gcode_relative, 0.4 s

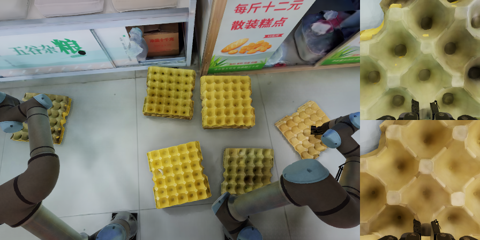R 510 -783 40, 0 0 -100, 23 97 0, 13. L 602 821 57, 0 0 -100, -64 77 0, 13. Camera 294 -2 1177, 25 0 -97, 0 -100 0

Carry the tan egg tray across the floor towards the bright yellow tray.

T1 G91 G1 X0.0 Y0.0 Z0.0 A0.0 B0.0 C0.0 S0.1
T2 G91 G1 X29.9 Y47.5 Z0.0 A-0.2 B0.0 C7.7 S0.1
